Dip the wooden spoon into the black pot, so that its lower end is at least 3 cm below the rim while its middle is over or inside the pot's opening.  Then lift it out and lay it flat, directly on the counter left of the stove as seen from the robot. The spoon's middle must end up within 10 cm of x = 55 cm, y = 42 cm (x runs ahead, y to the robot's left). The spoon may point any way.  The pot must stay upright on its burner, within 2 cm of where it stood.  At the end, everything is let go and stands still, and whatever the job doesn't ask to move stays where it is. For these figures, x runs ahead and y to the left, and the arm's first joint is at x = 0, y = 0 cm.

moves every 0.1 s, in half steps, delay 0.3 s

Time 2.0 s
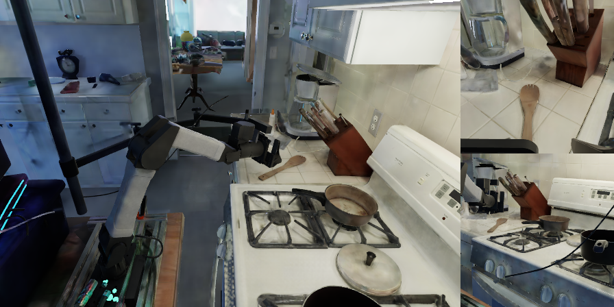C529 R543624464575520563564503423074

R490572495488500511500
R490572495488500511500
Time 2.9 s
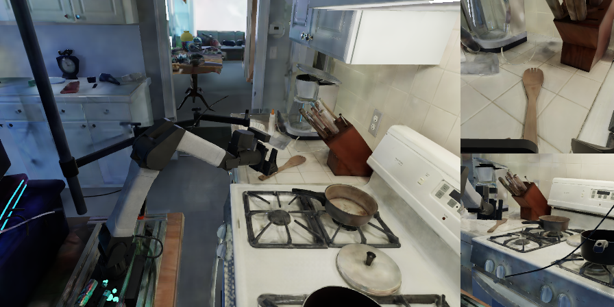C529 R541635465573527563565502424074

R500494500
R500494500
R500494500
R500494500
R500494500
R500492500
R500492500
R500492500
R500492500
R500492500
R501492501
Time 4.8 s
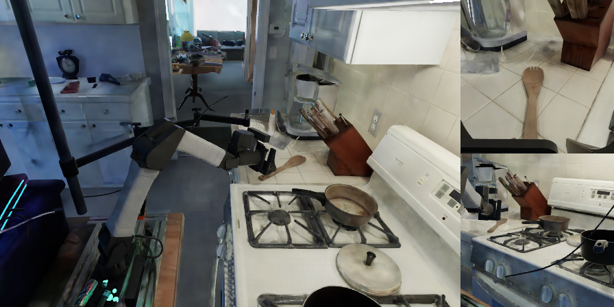C529 R541635465573527563565502424054

R523550522
R526538522
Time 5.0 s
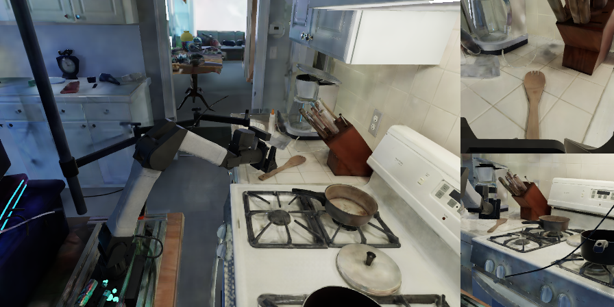C529 R543635468573526563565502424055

R526532525
R520528519
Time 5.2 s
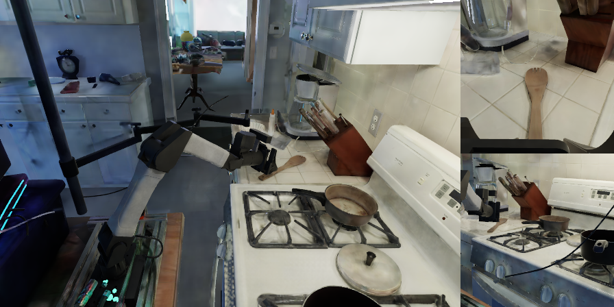C529 R544639470573527563565502424054

R515532516
R515530516
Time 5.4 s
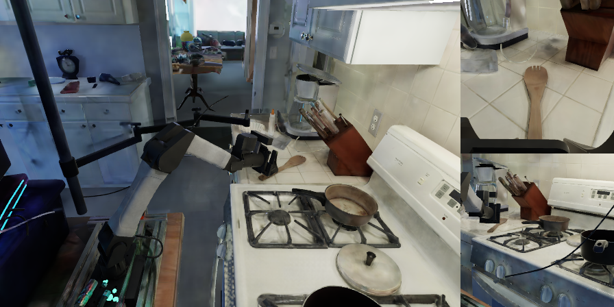C529 R545641471573527563565502424054

R515532513
R514534515
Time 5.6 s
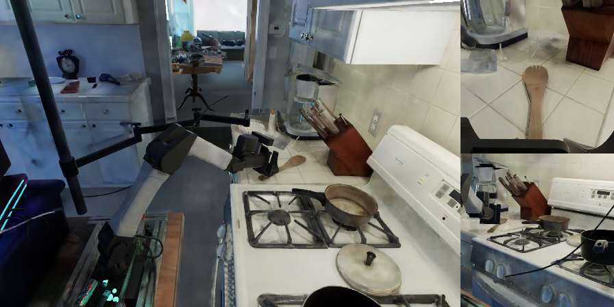C529 R546642472573527563565502424054

R515534513
R514534515
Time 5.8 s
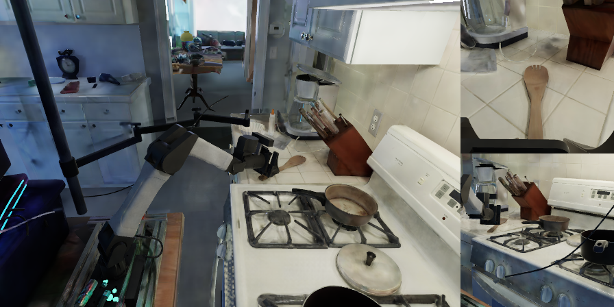C529 R546643472573527563565502424054

R512530513
R511524512
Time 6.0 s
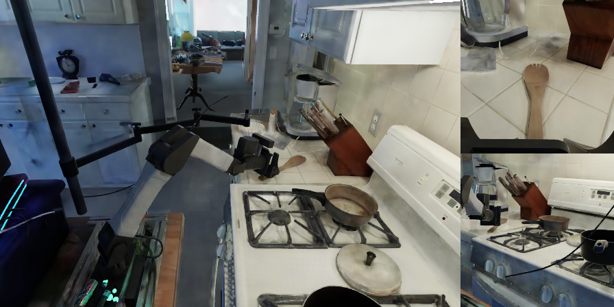C529 R547645473573527563565501424054

R509518510
R509514510
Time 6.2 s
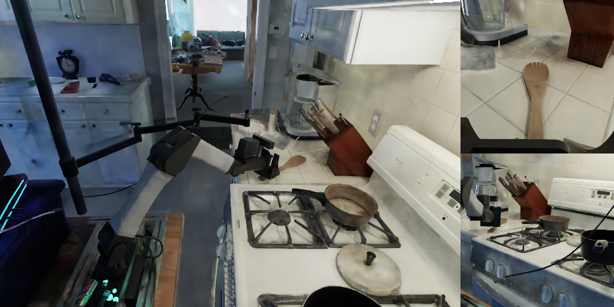C529 R547646473573527563565501424054

R510516507
R508516509
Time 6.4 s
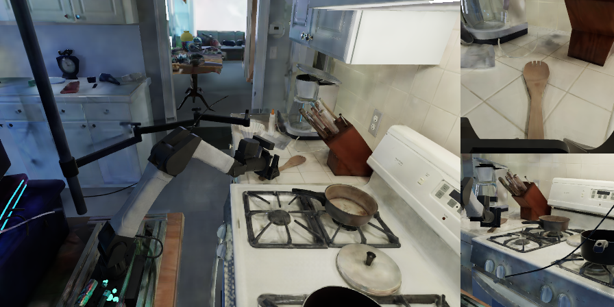C529 R547647473573527563565501424054

R505518506
R503514503
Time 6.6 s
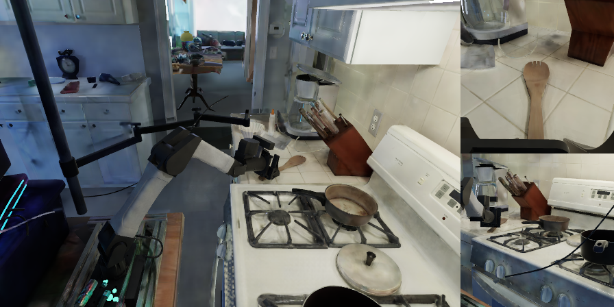C529 R548647474573526563565501424054

R501504501
hold
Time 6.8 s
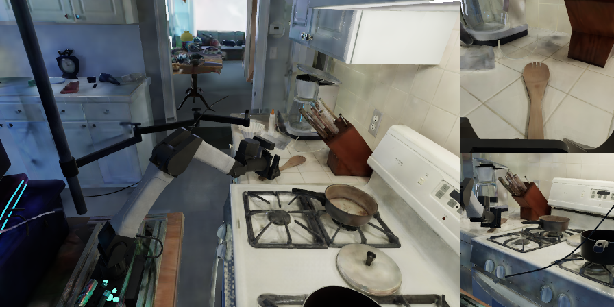C529 R548648474573526563565501424054

hold
R501504501503500500460
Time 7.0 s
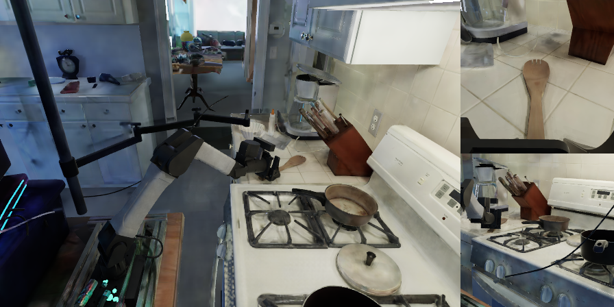C529 R548649474573527563565501424054

R501510501500500500460
R500512500499500501460
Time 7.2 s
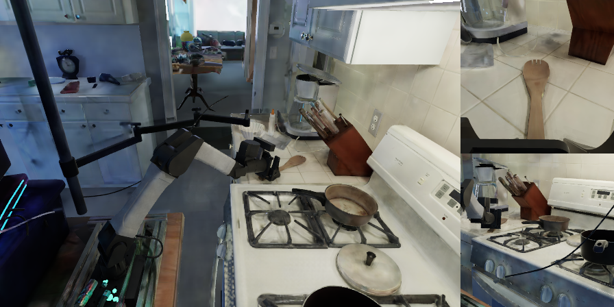C529 R548649474573526563564502424054

R499512499499500501479
R497510497499500501480
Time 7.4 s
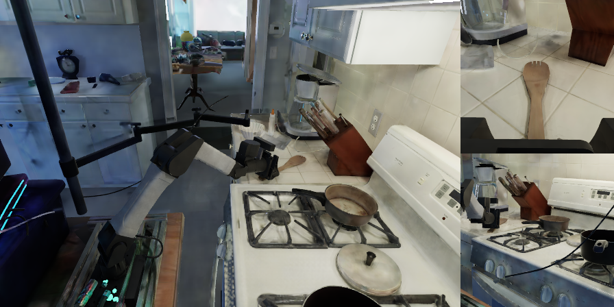C529 R549649475574525563564502424031

R497512497499500501480
R497512497499500501480
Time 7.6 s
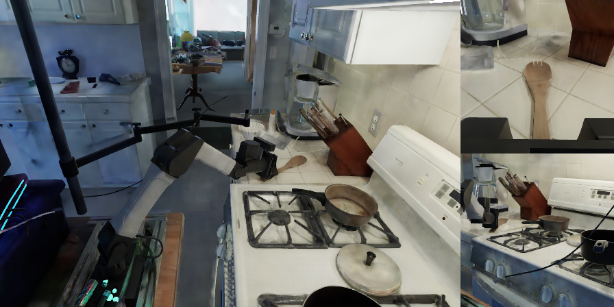C529 R549649475574525563564502424021

R497512497
R496498496
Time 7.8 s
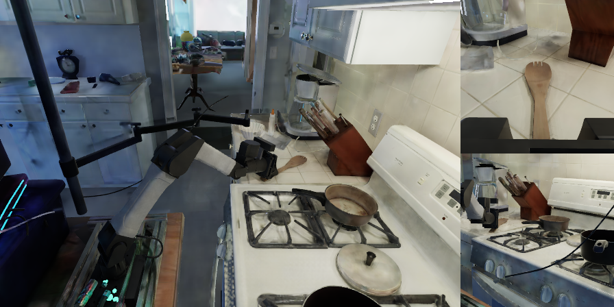C529 R549649475574525563564502423020

R496484496
R497458497
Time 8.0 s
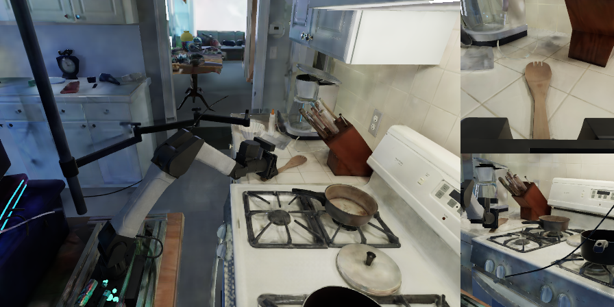C529 R549649475574525563564502423020

R497430497
R496414493
R498396489
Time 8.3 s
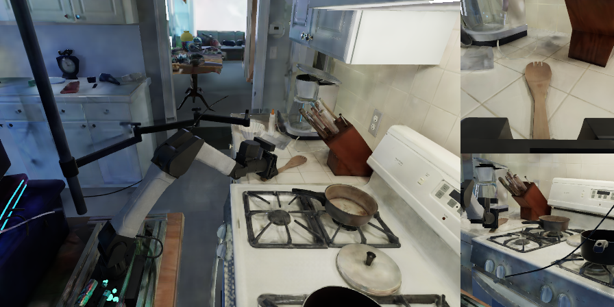C529 R549649475574525563564502423020

R502400493506500495490
R504404496507500490490
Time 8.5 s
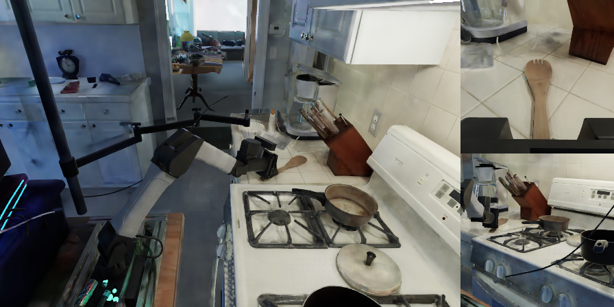C529 R549649475573529562564502423020

R506410497509500489490
R507412496509500489490
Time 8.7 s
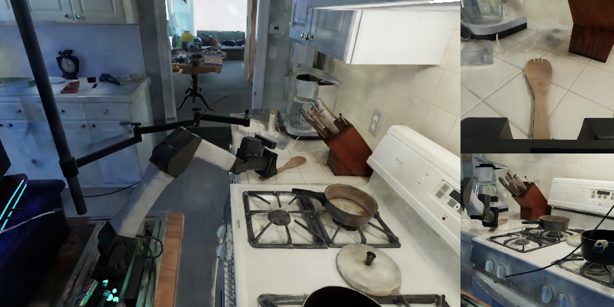C529 R548648474572532561564502423020

R506412497509500489490
R506412497509500489490
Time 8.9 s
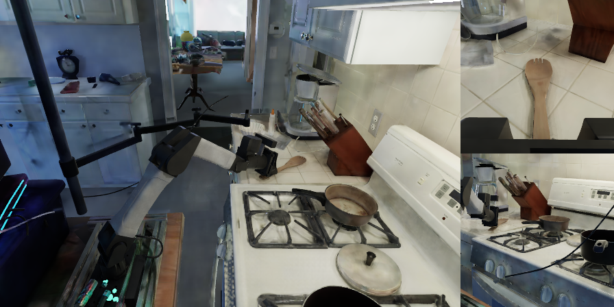C529 R548647474572532561564502423020

R507416499510498488490
R506432500507498490490
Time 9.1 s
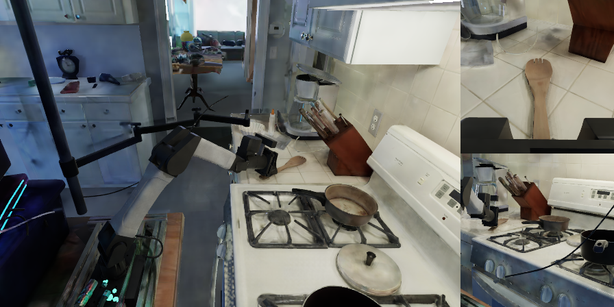C529 R548647474572533561564502423020

R501464501504498496490
hold
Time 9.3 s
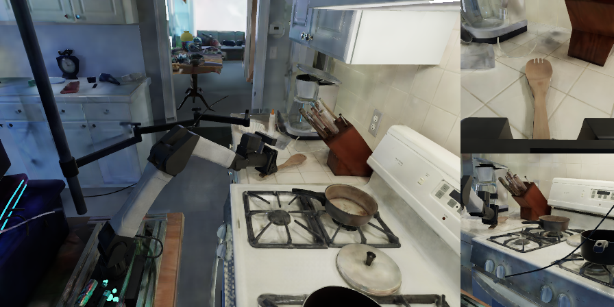C529 R548643474573530562564502423020

R497520497
R497524497
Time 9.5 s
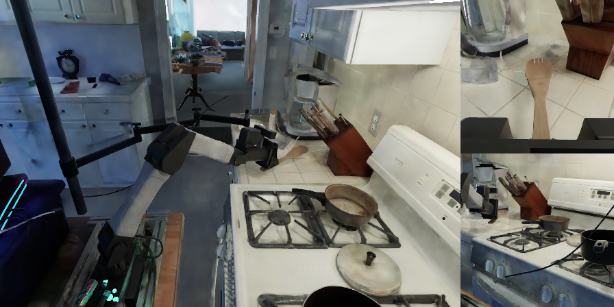C529 R548635474574526563564502423020

R497524497
R499522496
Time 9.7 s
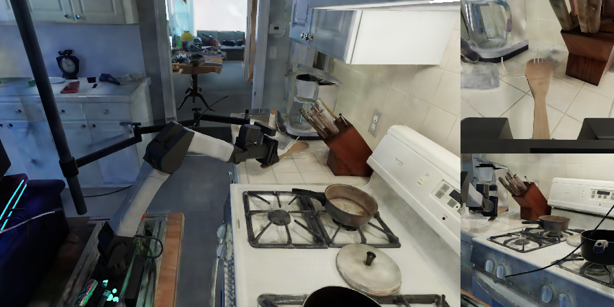C529 R548633475574524563565502424020

R500522497
R500520497
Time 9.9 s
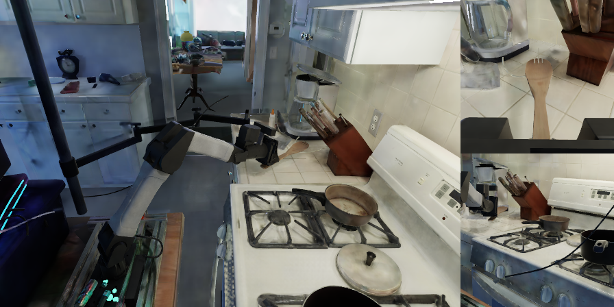C529 R548633475573524563565502424020

R502520496
R502518496
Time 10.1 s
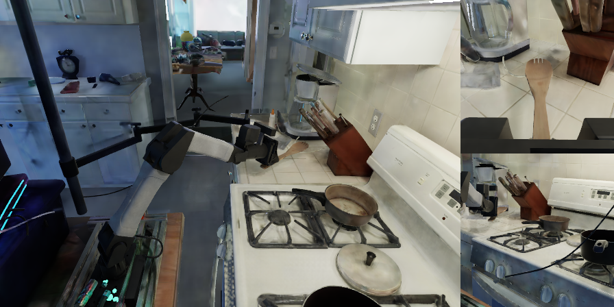C529 R548633475573525564565502424020

R500518497
R499518499
R499518499
R499518499
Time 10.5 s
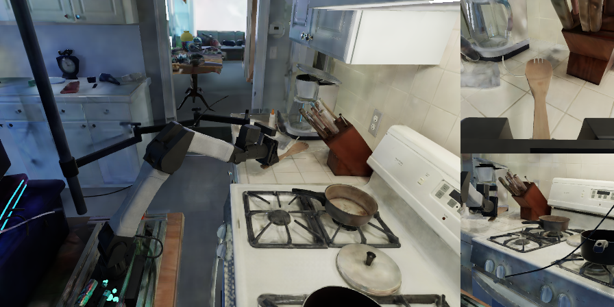C529 R548633475573525563565502424020

R499518499
R499516499
R499516499
R499512499
R500508500
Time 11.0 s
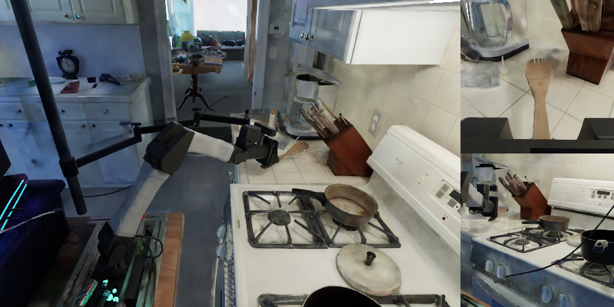C529 R548634474573525563565502424020

hold
hold
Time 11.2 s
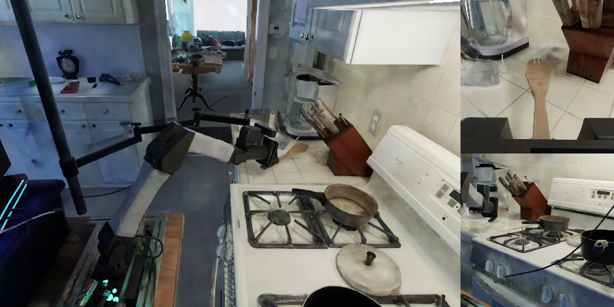C529 R548635474573526563565502424020

hold
hold
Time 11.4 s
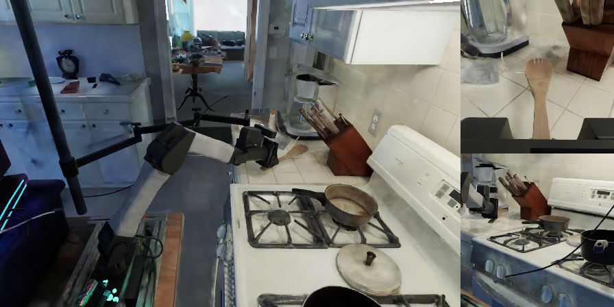C529 R548636474573526563565502424020

R489488485500508500490
R479478471500514500490
R464460452500524500490
R460412442506532495490
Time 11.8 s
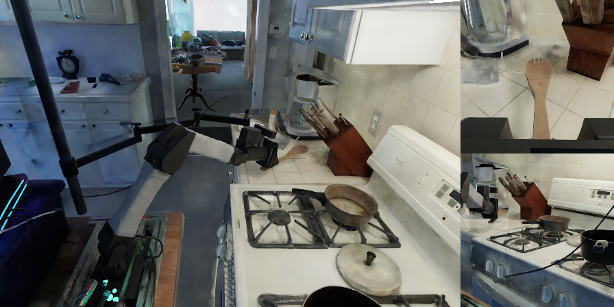C529 R548636474573527563565502424020

R460370442512536489490
R458354446513538485490
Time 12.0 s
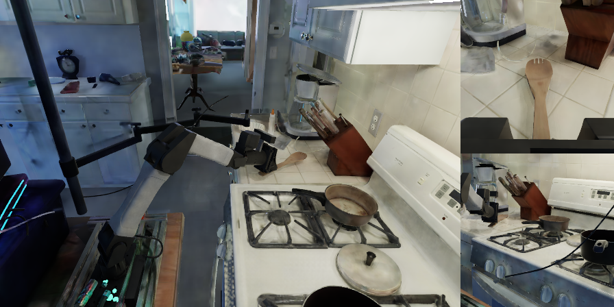C529 R546643471573533559563501422020

R454370442512540489490
R455396436509540492490
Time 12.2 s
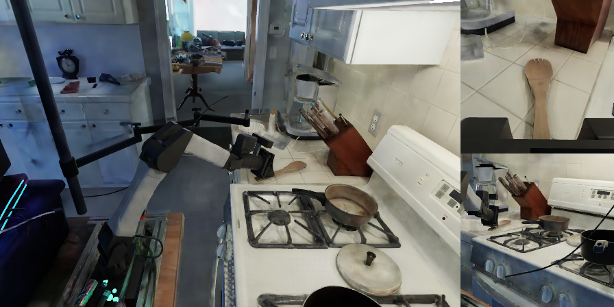C529 R543643465577536553556500417020

R456412429509540495490
R458414425509538495490
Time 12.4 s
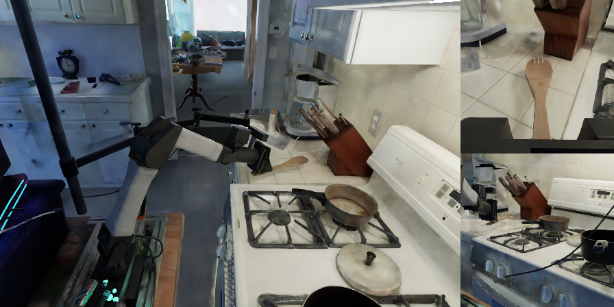C529 R539634461582534547549500413020

R459412423510538493490
R464408422512536492490
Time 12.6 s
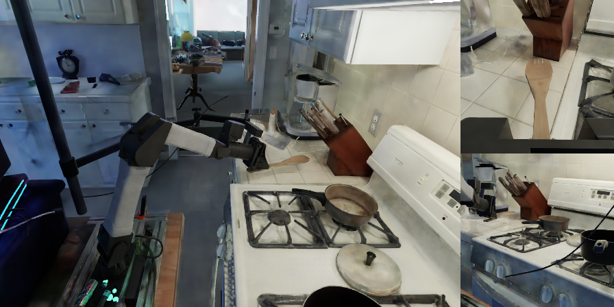C529 R535630456586534539542499409020

R465410421512534492490
R467416419510532493490
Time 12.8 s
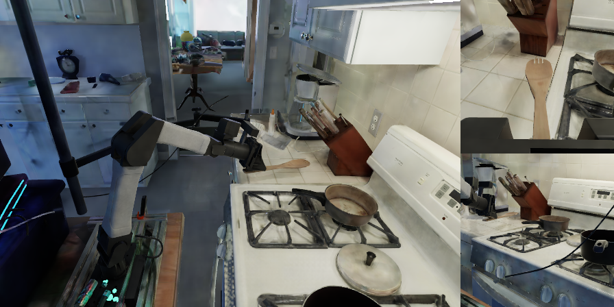C529 R532628450588536531533498406020

R471422415510528493490
R477426413510528493490
